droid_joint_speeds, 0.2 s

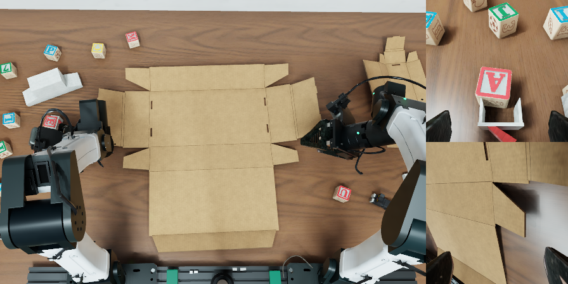R joints -14 104 65 -59 -40 -14, 305 -221 100, 8 63 -77, -5 -77 -63, 69. L joints 5 105 46 -14 -53 -72, 297 418 47, 7 81 -58, 100 -7 2, 73. Camera 40 41 903, 32 -2 -95, 0 -100 2

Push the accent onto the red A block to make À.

[0.00, 0.00, 0.00, 0.00, 0.00, 0.00, 0.25, 0.12, -0.38, -0.10, -0.16, 0.41, 0.83, 0.00]
